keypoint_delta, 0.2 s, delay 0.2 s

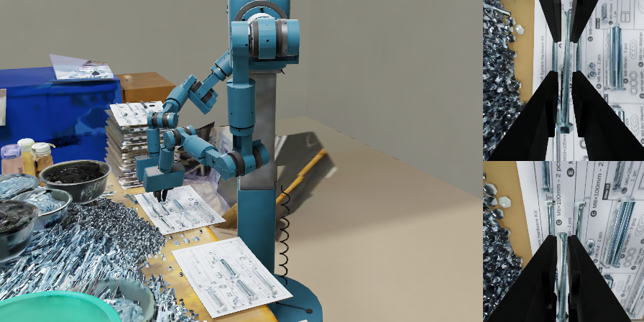R -327 799 1823, 0 100 0, 90 0 44, 9. L -302 794 1772, -19 90 39, 89 -1 45, 12. Base. Camera 873, 0 34 94, 100 0 0

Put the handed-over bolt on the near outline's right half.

R500500500508500504492500496 L500500501510499505489499495 B500500500
